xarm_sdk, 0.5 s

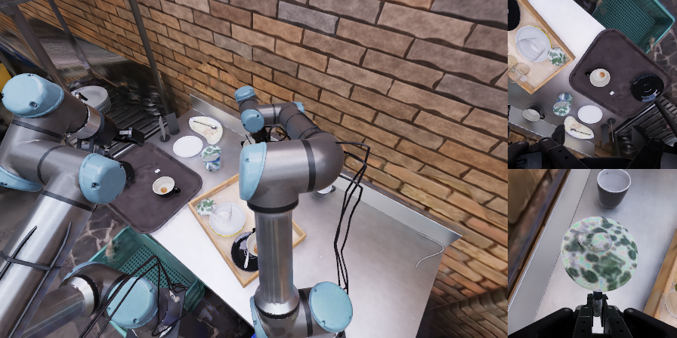R 622 -107 111, -12 -31 -94, -93 37 0, 11. L 370 317 432, 49 -2 -87, 1 100 -2, 88. Camera -129 -56 958, 62 1 -79, 2 -100 1
right.set_servo_cartesian([622.2, -106.7, 111.1, -180.0, -19.7, -111.7])
right.set_gripper_position(106)
left.set_servo_cartesian([370.0, 317.4, 431.7, -178.8, 29.1, -179.8])
left.set_gripper_position(850)

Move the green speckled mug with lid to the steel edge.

right.set_servo_cartesian([619.7, -102.5, 98.8, -180.2, -20.0, -74.0])
right.set_gripper_position(0)
